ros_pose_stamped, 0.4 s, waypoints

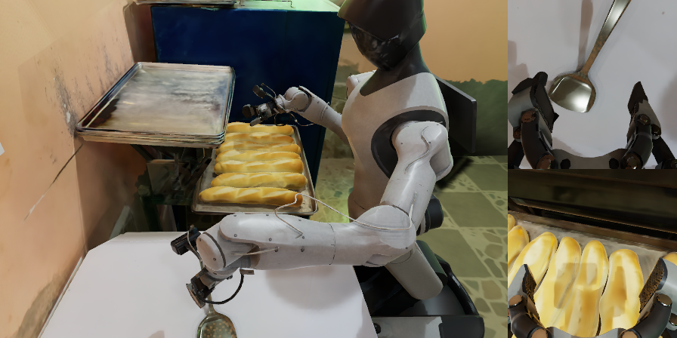R 459 -344 171, 92 26 -28, 27 -96 -2, 121. L 534 439 101, 23 -26 -94, -74 -67 0, 85. Camera 435 916 786, -1 -82 -57, -100 1 0
right_pose: {position: {x: 0.4585, y: -0.3437, z: 0.1712}, orientation: {x: -0.793, y: -0.101, z: -0.595, w: 0.088}}
right_gripper: {position: 0.1206}
left_pose: {position: {x: 0.5343, y: 0.4393, z: 0.1012}, orientation: {x: 0.899, y: -0.401, z: 0.159, w: 0.073}}
left_gripper: {position: 0.0854}

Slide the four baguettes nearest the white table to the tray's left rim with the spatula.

left_pose: {position: {x: 0.5376, y: 0.4364, z: 0.0945}, orientation: {x: 0.901, y: -0.404, z: 0.143, w: 0.067}}
left_gripper: {position: 0.0556}
